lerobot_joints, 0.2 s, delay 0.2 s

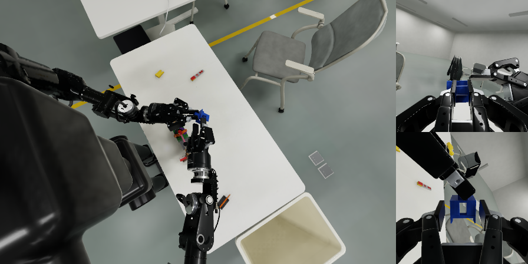R joints 36 -37 17 94 -8 12 12, 357 -3 312, 46 87 -18, 54 -11 84, 49. L joints -1 10 -40 -96 -26 -22 -6, 357 31 321, 82 -54 17, -57 -78 25, 20. Camera 280 -142 846, 11 21 -97, 89 -46 0
{"right_j1.pos": 35.8, "right_j2.pos": -37.0, "right_j3.pos": 16.9, "right_j4.pos": 94.1, "right_j5.pos": -7.9, "right_j6.pos": 12.1, "right_j7.pos": 11.6, "right_grip.pos": 56, "left_j1.pos": -1.1, "left_j2.pos": 9.8, "left_j3.pos": -39.8, "left_j4.pos": -96.3, "left_j5.pos": -26.2, "left_j6.pos": -22.2, "left_j7.pos": -6.1, "left_grip.pos": 23}

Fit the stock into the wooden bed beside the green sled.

{"right_j1.pos": 36.4, "right_j2.pos": -35.0, "right_j3.pos": 16.8, "right_j4.pos": 92.8, "right_j5.pos": -7.7, "right_j6.pos": 11.3, "right_j7.pos": 11.2, "right_grip.pos": 57, "left_j1.pos": -1.1, "left_j2.pos": 9.8, "left_j3.pos": -39.8, "left_j4.pos": -96.3, "left_j5.pos": -26.2, "left_j6.pos": -22.2, "left_j7.pos": -6.1, "left_grip.pos": 9}
